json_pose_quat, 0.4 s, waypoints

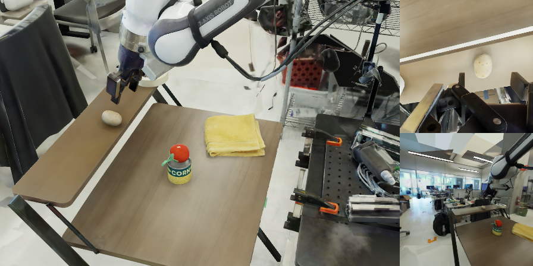R 817 61 231, 34 -7 -94, 21 98 0, 68. Camera 326 907 812, 26 -76 -59, -95 -32 0
{"arm": {"position": [0.817, 0.061, 0.231], "rotation": [0.174, 0.104, 0.979, -0.018], "gripper": 0.068}}

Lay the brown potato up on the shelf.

{"done": true}
